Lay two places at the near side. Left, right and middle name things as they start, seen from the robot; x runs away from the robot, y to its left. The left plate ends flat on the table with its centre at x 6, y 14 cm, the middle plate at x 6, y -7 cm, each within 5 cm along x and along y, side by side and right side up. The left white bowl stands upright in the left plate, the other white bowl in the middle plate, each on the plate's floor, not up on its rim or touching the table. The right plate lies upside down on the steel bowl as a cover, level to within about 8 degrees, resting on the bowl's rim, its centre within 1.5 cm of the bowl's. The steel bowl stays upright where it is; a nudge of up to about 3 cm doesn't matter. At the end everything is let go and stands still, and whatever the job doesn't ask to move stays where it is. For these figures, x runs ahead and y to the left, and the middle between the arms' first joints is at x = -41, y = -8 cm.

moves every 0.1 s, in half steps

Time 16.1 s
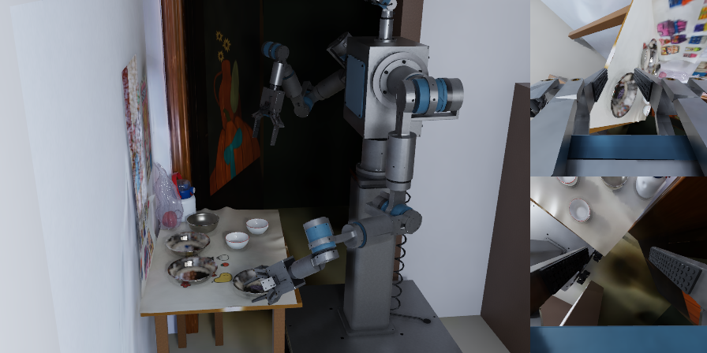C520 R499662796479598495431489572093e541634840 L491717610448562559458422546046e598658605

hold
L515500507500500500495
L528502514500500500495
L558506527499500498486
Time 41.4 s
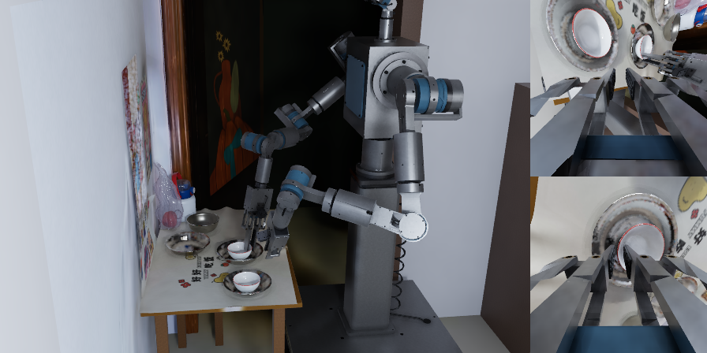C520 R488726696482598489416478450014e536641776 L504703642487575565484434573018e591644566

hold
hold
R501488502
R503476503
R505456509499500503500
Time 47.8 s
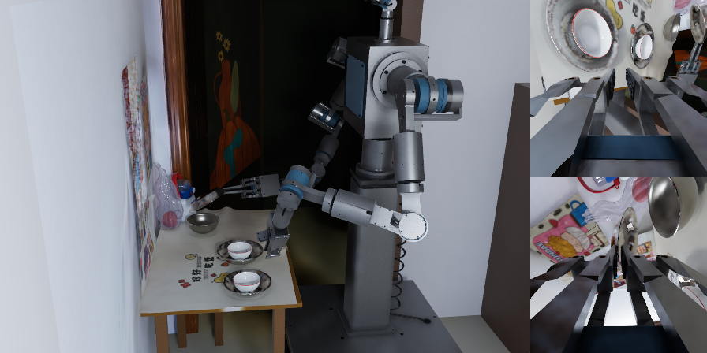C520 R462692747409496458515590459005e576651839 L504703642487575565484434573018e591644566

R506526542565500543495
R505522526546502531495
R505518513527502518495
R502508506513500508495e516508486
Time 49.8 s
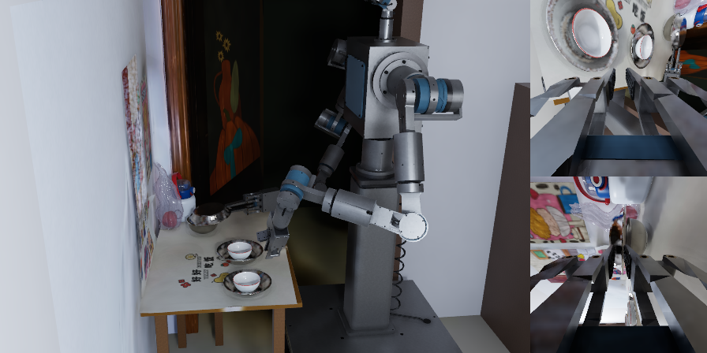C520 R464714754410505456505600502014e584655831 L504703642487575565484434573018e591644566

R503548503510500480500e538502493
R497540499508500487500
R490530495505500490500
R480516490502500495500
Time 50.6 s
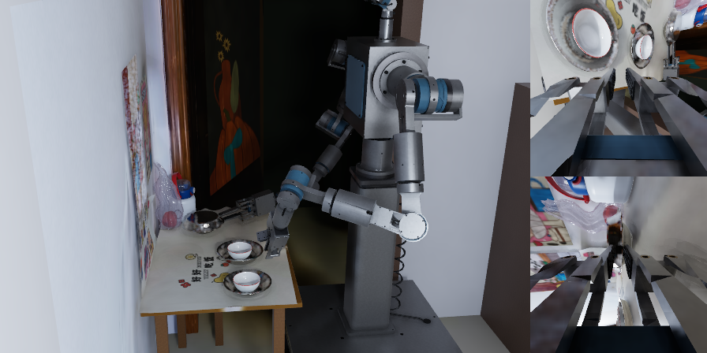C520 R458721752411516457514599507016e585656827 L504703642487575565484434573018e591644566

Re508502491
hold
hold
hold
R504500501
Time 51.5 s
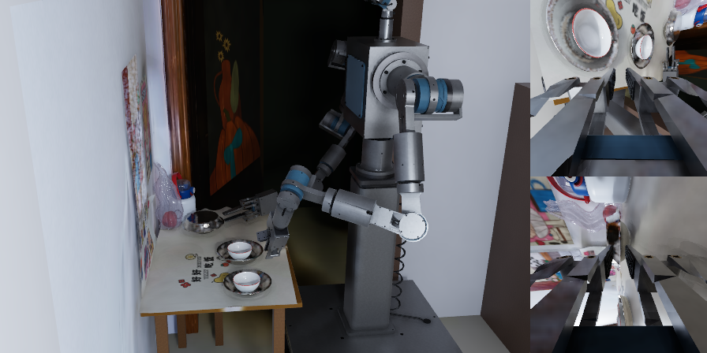C520 R463720754411516456514599507023e590655828 L504703642487575565484434573018e591644566

R541466520502500499514
R532470519499502498516
R522476514499502498510
R511486507500500500506
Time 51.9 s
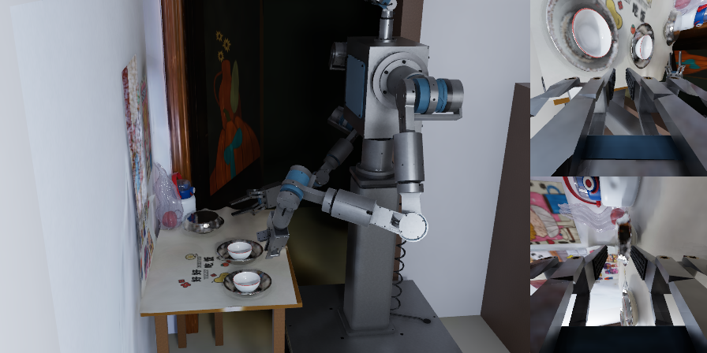C520 R469714756411516457515599507039e598652833 L504703642487575565484434573018e591644566

R503498503
hold
hold
hold
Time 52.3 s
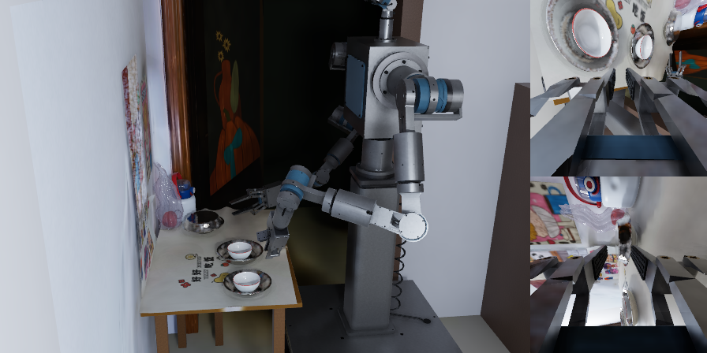C520 R469714757411516457515599507040e598652834 L504703642487575565484434573018e591644566

hold
hold
hold
hold
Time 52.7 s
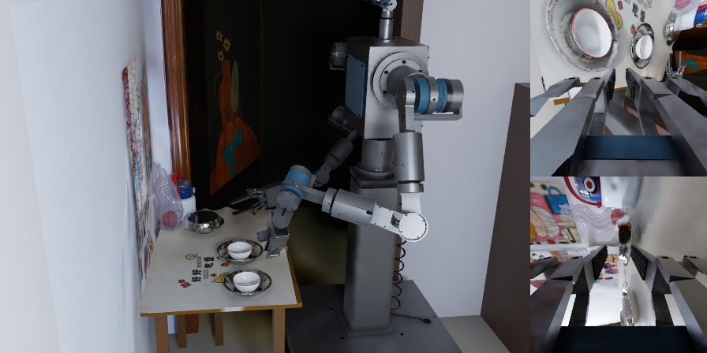C520 R469714757411516457515599507040e598652834 L504703642487575565484434573018e591644566

hold
hold
hold
hold
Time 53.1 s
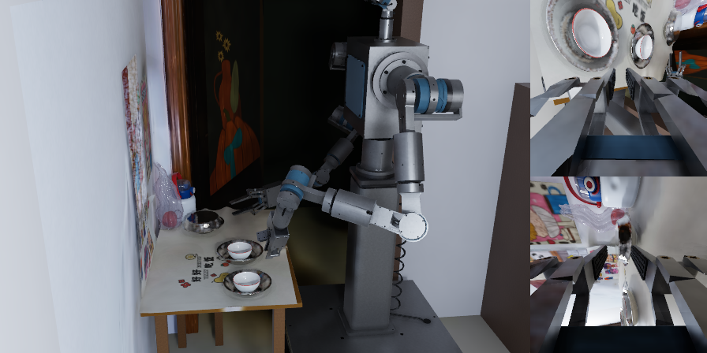C520 R469714757411516457515599507040e598652834 L504703642487575565484434573018e591644566

hold
hold
hold
hold
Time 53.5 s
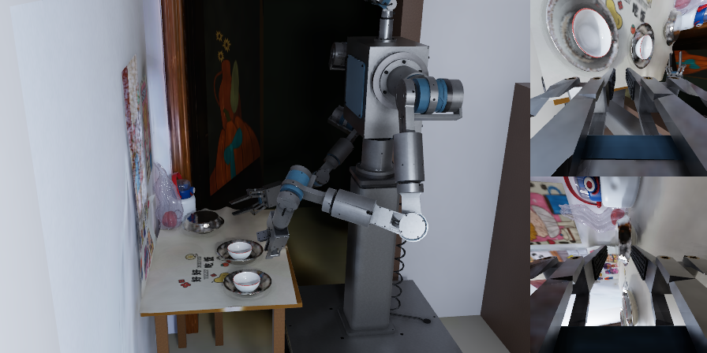C520 R469714757411516457515599507040e598652834 L504703642487575565484434573018e591644566

done
